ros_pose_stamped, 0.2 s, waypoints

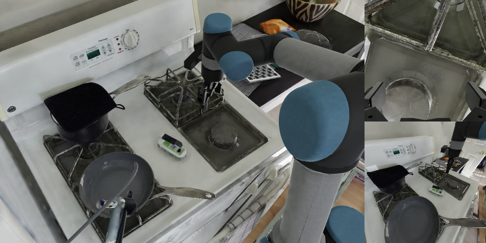R 547 -35 98, -1 0 -100, 34 -94 0, 85. Camera -31 521 921, 52 -39 -76, -60 -80 1
pose: {position: {x: 0.5474, y: -0.0352, z: 0.0981}, orientation: {x: 0.985, y: 0.174, z: -0.005, w: 0.000}}
gripper: {position: 0.0849}

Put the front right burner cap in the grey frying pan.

pose: {position: {x: 0.4554, y: -0.0414, z: 0.0981}, orientation: {x: 0.985, y: 0.170, z: -0.001, w: 0.000}}
gripper: {position: 0.0850}
